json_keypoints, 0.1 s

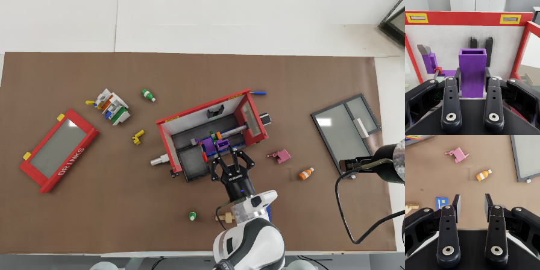R 457 -361 339, -1 0 -100, 7 -100 0, 36. L 512 -56 208, 91 32 -25, 34 -94 2, 36. Camera 451 20 890, 14 -2 -99, 0 -100 2
{"right": {"points": [457.5, -360.6, 458.7, 454.9, -332.9, 338.7, 458.6, -388.4, 338.7]}, "left": {"points": [402.6, -94.5, 238.2, 521.4, -82.2, 208.2, 502.8, -29.8, 207.3]}}

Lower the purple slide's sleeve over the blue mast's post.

{"right": {"points": [457.4, -360.6, 458.7, 455.0, -332.8, 338.7, 458.6, -388.2, 338.7]}, "left": {"points": [403.8, -98.5, 230.2, 516.6, -68.7, 200.1, 509.6, -49.5, 199.9]}}
